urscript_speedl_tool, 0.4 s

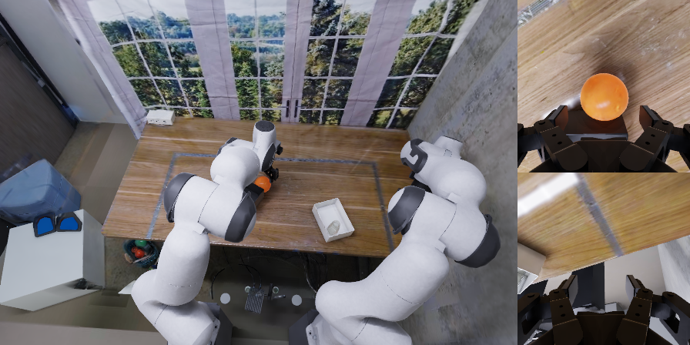R 590 1003 468, -27 84 -48, 87 0 -49, 56. L 28 1050 679, 0 100 0, 83 0 -55, 83. Camera 1156, 1 83 55, 100 -1 0

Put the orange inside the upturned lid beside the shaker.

speedl(in_tool([0.000, 0.000, 0.000, 0.00, 0.00, 0.00]), a=5) # right
rq_move(87) # right
speedl(in_tool([0.000, 0.000, 0.000, 0.00, 0.00, 0.00]), a=5) # left
rq_move(7) # left
